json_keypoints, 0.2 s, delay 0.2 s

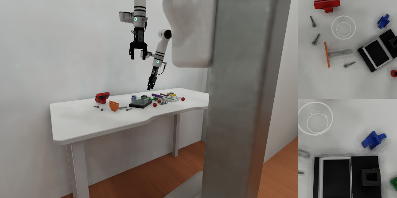R 347 -15 108, 22 14 -97, 53 -85 0, 46. L 252 137 292, 8 0 -100, 1 -100 0, 62. Camera -428 576 273, 78 -58 -24, -60 -80 0
{"right": {"points": [321.1, -31.5, 224.1, 330.0, 13.2, 108.2, 364.8, -43.0, 108.1]}, "left": {"points": [243.1, 136.8, 411.4, 252.7, 96.1, 291.7, 252.3, 178.1, 291.9]}}

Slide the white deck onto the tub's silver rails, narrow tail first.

{"right": {"points": [343.6, -13.1, 196.8, 352.7, 31.9, 81.2, 387.1, -23.9, 80.8]}, "left": {"points": [243.3, 136.5, 411.7, 252.8, 95.9, 292.0, 252.4, 177.9, 292.2]}}
